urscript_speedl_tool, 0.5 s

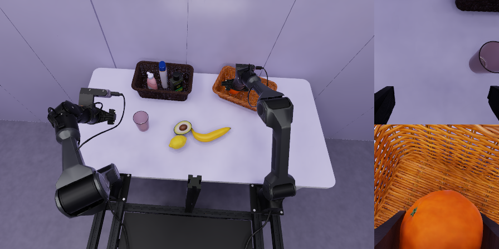R 271 915 707, 3 91 41, 100 0 -6, 64. L -314 739 430, 5 87 48, 100 0 -9, 99. Camera 953, 2 88 47, 100 -2 0

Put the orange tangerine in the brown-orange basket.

speedl(in_tool([-0.001, 0.000, 0.000, 0.00, 0.00, 0.00]), a=5) # right
rq_move(11) # right
speedl(in_tool([0.000, 0.000, 0.000, 0.00, 0.00, 0.00]), a=5) # left
rq_move(0) # left
